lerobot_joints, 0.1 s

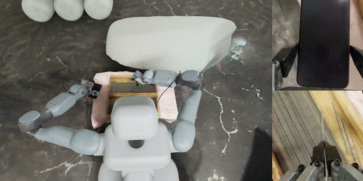R joints 30 67 -95 79 84 -25 -5, 614 3 308, 36 38 -85, 88 -45 17, 4. L joints -23 -17 81 -97 -94 35 -9, 534 353 317, 47 -15 -87, -30 -95 0, 78. Camera -169 -9 1533, 50 0 -87, -3 -100 -2
{"right_j1.pos": 30.5, "right_j2.pos": 66.7, "right_j3.pos": -94.5, "right_j4.pos": 78.9, "right_j5.pos": 84.0, "right_j6.pos": -24.7, "right_j7.pos": -4.5, "right_grip.pos": 4, "left_j1.pos": -23.4, "left_j2.pos": -17.5, "left_j3.pos": 81.0, "left_j4.pos": -97.5, "left_j5.pos": -93.8, "left_j6.pos": 34.9, "left_j7.pos": -9.4, "left_grip.pos": 77}

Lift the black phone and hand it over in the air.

{"right_j1.pos": 30.0, "right_j2.pos": 71.5, "right_j3.pos": -95.8, "right_j4.pos": 70.7, "right_j5.pos": 79.7, "right_j6.pos": -22.2, "right_j7.pos": -11.8, "right_grip.pos": 0, "left_j1.pos": -25.5, "left_j2.pos": -17.6, "left_j3.pos": 83.2, "left_j4.pos": -97.7, "left_j5.pos": -94.5, "left_j6.pos": 34.1, "left_j7.pos": -9.3, "left_grip.pos": 36}
